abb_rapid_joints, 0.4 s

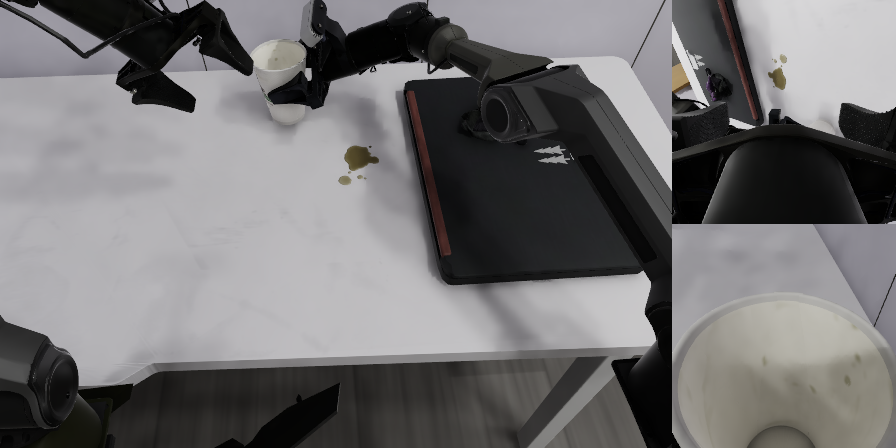R joints 21 161 -142 71 56 -99, 523 85 70, 14 90 -40, 99 -13 5, 68. L joints -3 99 -73 -44 64 25, 358 151 195, 10 -63 -77, 19 77 -60, 100. Camera -184 36 593, 62 -3 -79, -8 -100 -2
T_ROB_R: MoveAbsJ [20.6,161.0,-142.3,71.0,56.1,-99.0], vmax, fine, tool0;
T_ROB_R: g_MoveTo 67.7;
T_ROB_L: MoveAbsJ [-3.3,99.1,-73.1,-44.0,64.5,25.3], vmax, fine, tool0;
T_ROB_L: g_MoveTo 99.8;

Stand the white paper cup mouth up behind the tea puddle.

T_ROB_R: MoveAbsJ [20.3,160.4,-140.9,70.9,56.1,-99.5], vmax, fine, tool0;
T_ROB_R: g_MoveTo 99.3;
